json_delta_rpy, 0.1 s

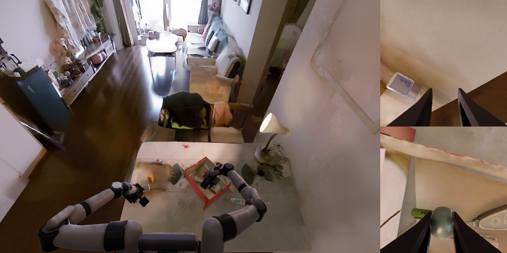R 423 -196 84, -24 17 -96, 61 79 -2, 24. L 312 253 134, 0 -4 -100, -80 60 -2, 28. Camera -117 -56 1207, 71 -1 -71, 1 -100 2

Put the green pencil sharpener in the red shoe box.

{"right": {"position": {"x": 0.0, "y": -0.1, "z": -14.4}, "rotation": {"roll": 0.0, "pitch": -0.1, "yaw": 0.0}, "grip": 0.00}, "left": {"grip": 0.33}}
